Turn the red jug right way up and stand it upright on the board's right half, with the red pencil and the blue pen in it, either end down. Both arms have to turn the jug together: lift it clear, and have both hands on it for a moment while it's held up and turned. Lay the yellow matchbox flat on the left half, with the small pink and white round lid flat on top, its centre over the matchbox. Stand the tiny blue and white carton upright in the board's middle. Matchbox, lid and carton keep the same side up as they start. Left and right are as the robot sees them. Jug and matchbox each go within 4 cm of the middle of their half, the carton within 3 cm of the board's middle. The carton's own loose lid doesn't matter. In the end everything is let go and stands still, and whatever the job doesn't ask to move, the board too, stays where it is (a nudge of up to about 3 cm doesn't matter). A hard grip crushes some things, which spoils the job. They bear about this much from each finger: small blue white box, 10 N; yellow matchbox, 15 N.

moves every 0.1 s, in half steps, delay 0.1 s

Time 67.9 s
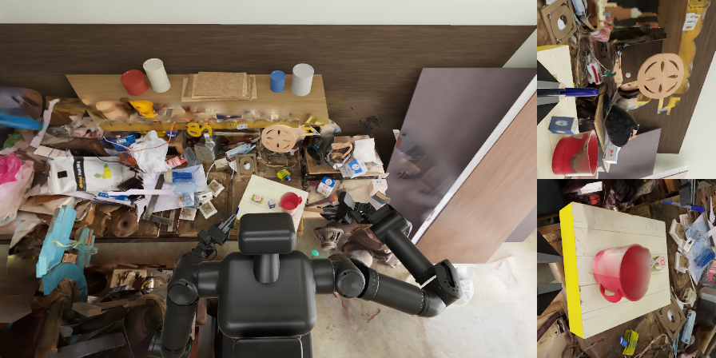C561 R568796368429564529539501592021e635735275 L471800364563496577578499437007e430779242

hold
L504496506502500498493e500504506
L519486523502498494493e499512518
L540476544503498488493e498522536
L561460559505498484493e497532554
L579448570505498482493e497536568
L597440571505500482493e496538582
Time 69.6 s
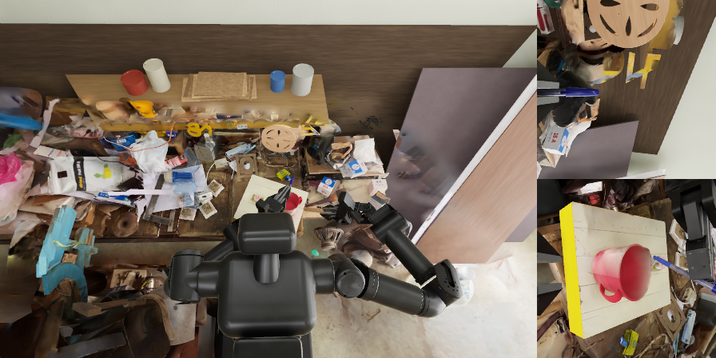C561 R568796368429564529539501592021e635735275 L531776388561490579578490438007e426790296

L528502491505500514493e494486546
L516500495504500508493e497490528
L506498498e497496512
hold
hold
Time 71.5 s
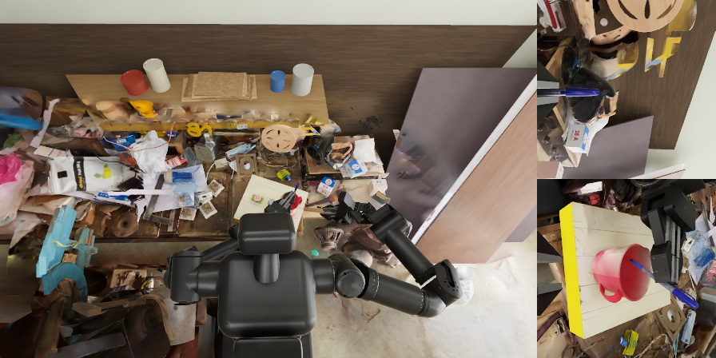C561 R568796368429564529539501592021e635735275 L536787386561493579579498438007e426788302

L502528498
L502528498
L502528498
L504528496
L504522498
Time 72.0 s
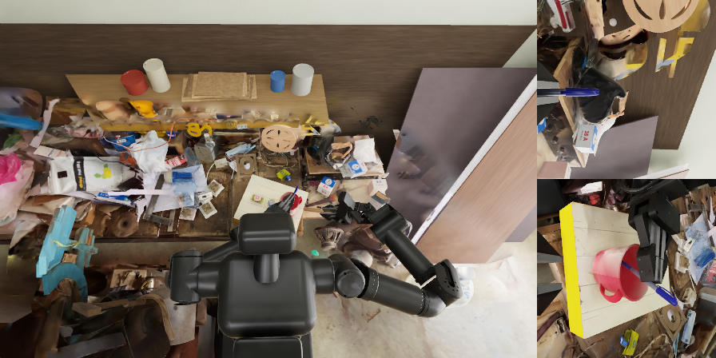C561 R568796368429564529539501592021e635735275 L536793386561493579579498438007e427789301

L504518498
L504514498
L504512496
L504508496500500500519
L504506496500500502519
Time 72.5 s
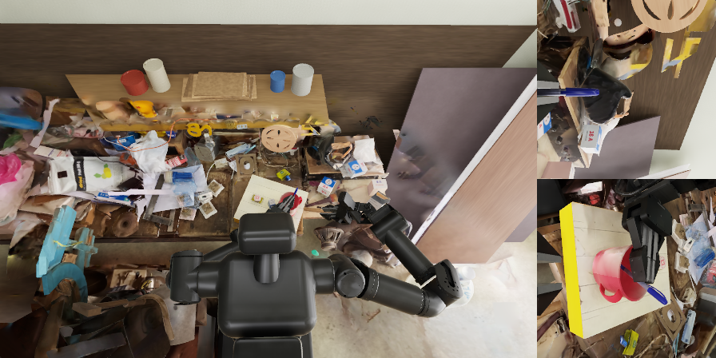C561 R568796368429564529539501592021e635735275 L536797386561492579579498438008e428789301

L502506496500502502515
L502508498
L498500492
L493492488
L489484483
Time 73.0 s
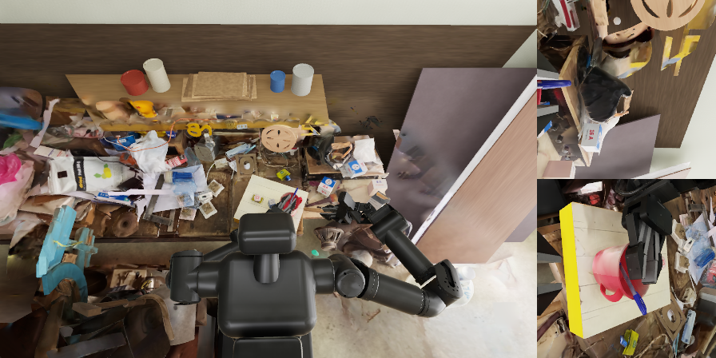C561 R568796368429564529539501592021e635735275 L536796386562493578578499438025e428789301

L489478485
L489478485498502500500
L489478487498504502500
L484476491498508506540
L484476493496512508540
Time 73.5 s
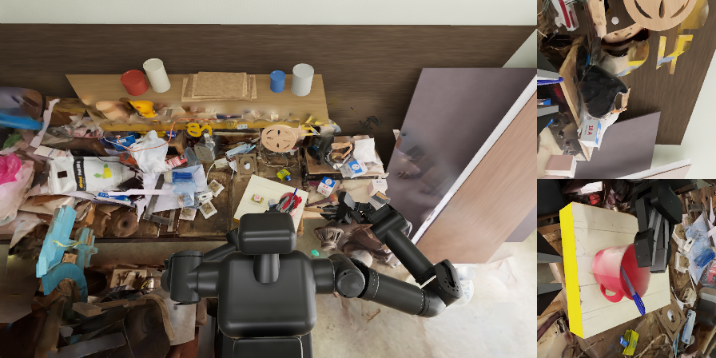C561 R568796368429564529539501592021e635735275 L533792382564496577577499436031e422787300

L482472499496516510540
L482470501495518514540
L480468505495520516539
L482468505495524516525
L480468507495526518510
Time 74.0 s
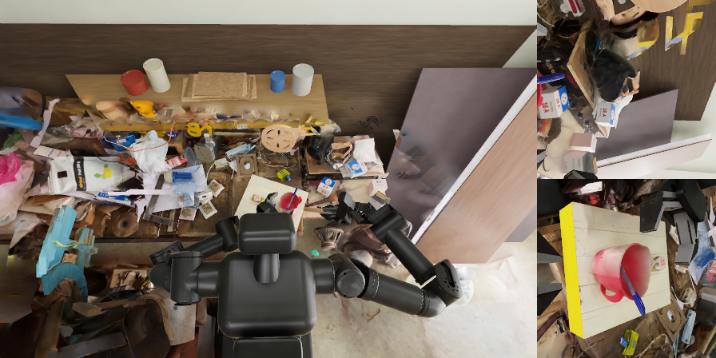C561 R568796368429564529539501592021e635735275 L530789380574508566566501425096e412781304

L480468509493526518500
L479466511495524518500
L479466511495524518500
L480468509495524518500
L479466511495524518500
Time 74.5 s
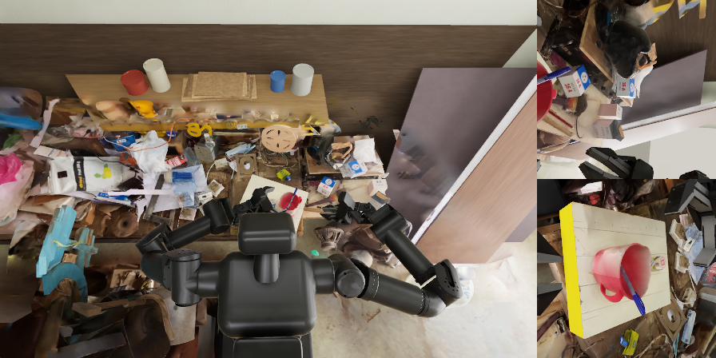C561 R568796368429564529539501592021e635735275 L525784380586529542544502410106e403770315

L488474509498514510500
L493482512
hold
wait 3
L494502504e496498498
L475510513e486494491
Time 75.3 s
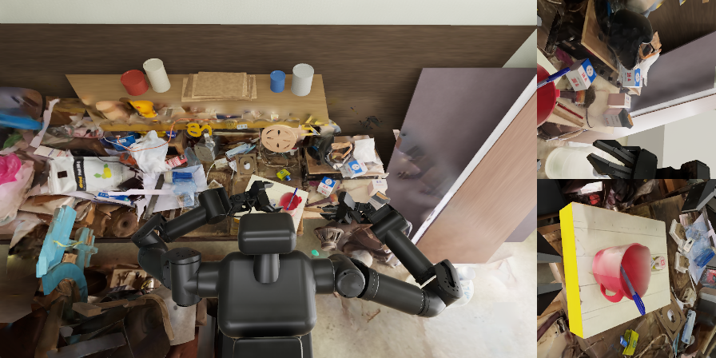C561 R568796368429564529539501592021e635735275 L523780381587535534536503407106e400764320

L447522525498502502500e473486481
L418534532494504504500e463478474
L396538537494504504500e456470468
L378540534496506506500e452464464
L367538526498508510500e452460462
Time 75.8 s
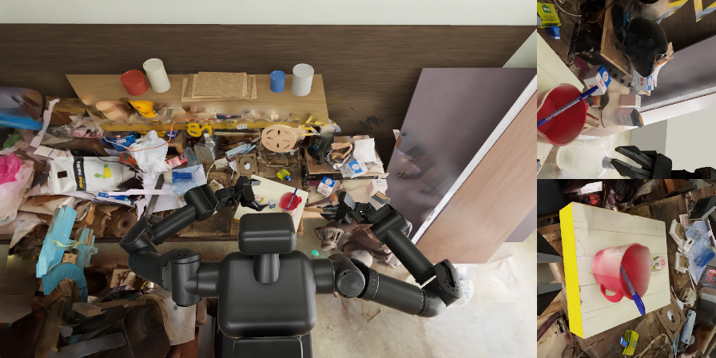C561 R568796368429564529539501592021e635735275 L505786386589537528530500405106e392759315

L363532517498508510500e456458462
L369526510498508510500e462458464
L384522502497506512500e469462470
L410514498500506510500e477470477
L444508497500504506500e487482485
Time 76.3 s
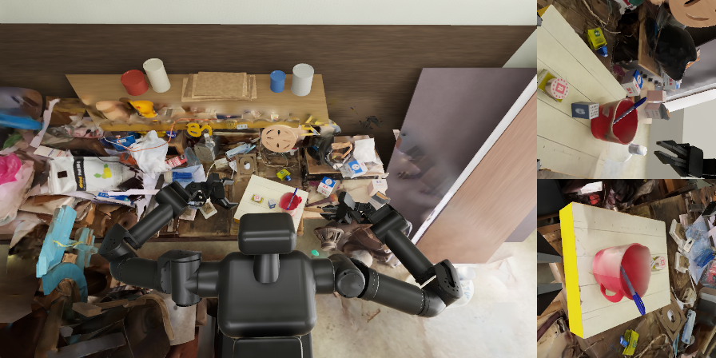C561 R568796368429564529539501592021e635735275 L474792388587545518521500402106e383749306

L476506499e494492494
L494502500
hold
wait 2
R504504502502500498500e500502500
R516510507502500496500e498510500
